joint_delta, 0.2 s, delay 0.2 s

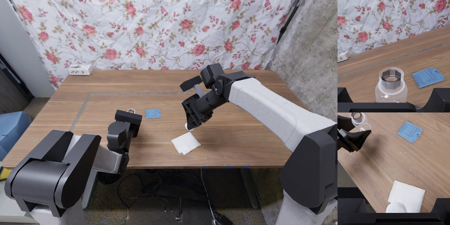R joints 18 111 101 -55 -24 -19, 391 -63 148, 25 51 -82, 71 -68 -20, 33. L joints -10 110 39 64 -8 17, 478 208 72, 99 -2 -13, -6 -95 -30, 42. Camera 11 43 627, 69 -3 -73, -3 -100 1

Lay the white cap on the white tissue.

R549573550446651612467 L601610620513621399458
